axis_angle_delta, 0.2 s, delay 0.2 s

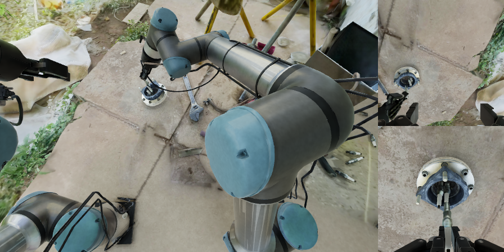R 586 191 159, 9 40 -91, -97 26 2, 13. L 371 365 408, 44 0 -90, 1 100 0, 88. Camera 60 21 782, 41 -4 -91, -2 -100 3

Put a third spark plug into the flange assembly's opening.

right position: -0.6 -2.0 -5.5; rotation: -0.34 0.80 -0.49 0.2; gripper: 0.0
